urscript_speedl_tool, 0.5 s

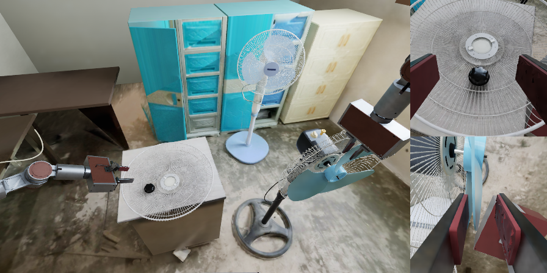R 463 479 408, 7 99 9, 36 6 -93, 21. L -336 706 483, 65 65 39, 52 0 -86, 63. Base. Camera 886, 0 70 71, 100 0 0

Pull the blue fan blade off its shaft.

speedl(in_tool([-0.001, 0.000, 0.011, 0.00, 0.00, -0.01]), a=5) # right
rq_move(193) # right
speedl(in_tool([0.000, 0.000, 0.000, 0.00, 0.00, 0.00]), a=5) # left
rq_move(63) # left
set_base([0.000, 0.000, 0.000])
